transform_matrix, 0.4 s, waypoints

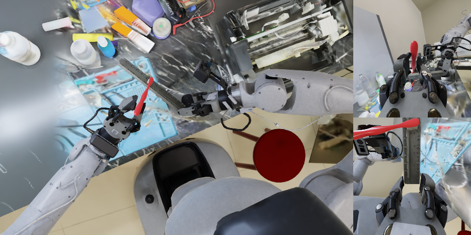R 321 -25 231, 15 89 -44, 39 -46 -80, 43. L 370 87 317, 37 -78 51, -82 -53 -22, 13. Camera 332 79 1039, -4 -10 -99, -35 -93 10
right matrix: 0.909 0.386 0.155 0.321 0.046 -0.463 0.885 -0.025 0.414 -0.798 -0.439 0.231; gripper: 0.043
left matrix: -0.439 -0.821 0.366 0.370 0.340 -0.528 -0.778 0.087 0.832 -0.217 0.511 0.317; gripper: 0.013

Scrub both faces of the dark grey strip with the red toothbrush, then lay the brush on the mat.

right matrix: 0.909 0.386 0.155 0.321 0.045 -0.463 0.885 -0.025 0.413 -0.798 -0.438 0.230; gripper: 0.000
left matrix: -0.451 -0.813 0.368 0.408 0.335 -0.536 -0.775 0.113 0.828 -0.226 0.514 0.323; gripper: 0.000
